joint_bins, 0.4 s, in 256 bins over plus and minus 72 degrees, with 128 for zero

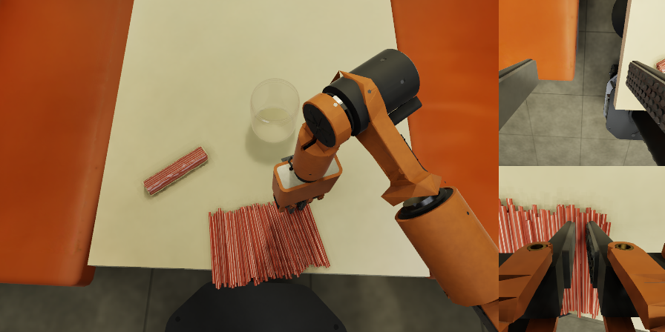R joints 132 -98 -125 -67 18 106 17, 382 -66 22, 0 0 -100, 35 -94 0, 10. L joints -120 -87 104 -110 -12 138 -21, 458 406 225, 0 3 -100, 2 -100 -3, 73. Camera 229 -11 639, 34 5 -94, 4 -100 -3

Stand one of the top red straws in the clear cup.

128 128 128 128 128 128 128 0 128 128 128 128 128 128 128 255
